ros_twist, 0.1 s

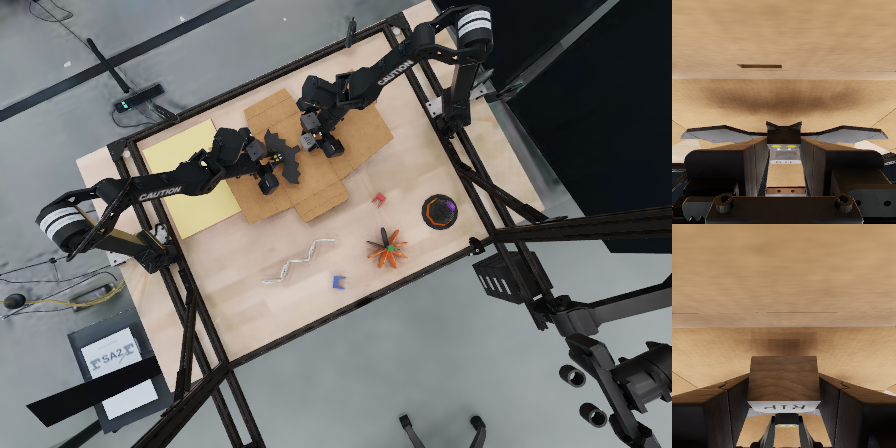R 124 -54 31, -5 66 -75, -100 -7 1, 42. L 114 49 49, 5 -75 -66, 100 8 -1, 26. Camera -201 4 871, 8 -3 -100, -43 -90 -1

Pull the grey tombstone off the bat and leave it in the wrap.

right_twist: {linear: {x: 0.004, y: -0.011, z: -0.002}, angular: {x: 0.00, y: 0.00, z: 0.00}}
right_gripper: {position: 0.000}
left_twist: {linear: {x: 0.000, y: 0.000, z: 0.000}, angular: {x: 0.00, y: 0.00, z: 0.00}}
left_gripper: {position: 0.000}
